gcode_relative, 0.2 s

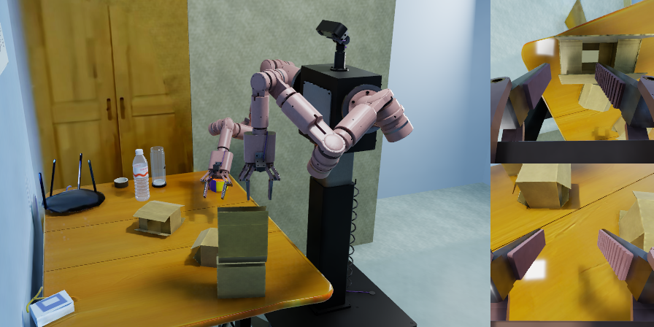R 435 -53 121, 39 63 -67, 85 -53 0, 63. L 435 418 317, 1 2 -100, 96 -29 0, 54. Camera 936 1676 911, -32 -88 -34, -94 34 0

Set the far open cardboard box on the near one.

T1 G91 G1 X5.3 Y-28.5 Z5.4 A0.1 B0.1 C-0.5 S63.8
T2 G91 G1 X0.1 Y0.3 Z0.1 A0.0 B0.0 C0.0 S55.8
